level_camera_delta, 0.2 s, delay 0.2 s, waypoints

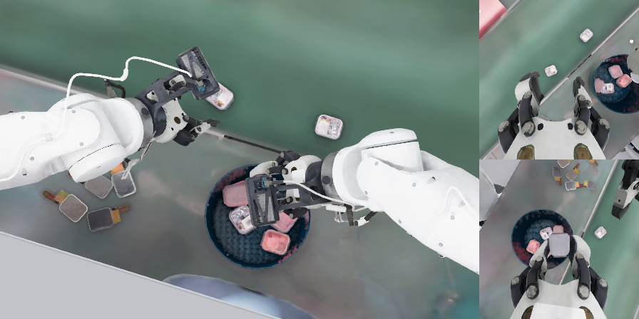R 35 1079 160, -70 72 0, -16 -16 97, 39. L -62 1067 294, 59 71 38, 49 6 -87, 59. Camera 1225, 0 98 19, 100 0 0

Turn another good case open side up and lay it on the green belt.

R516487530466530528485 L512493470523518477501
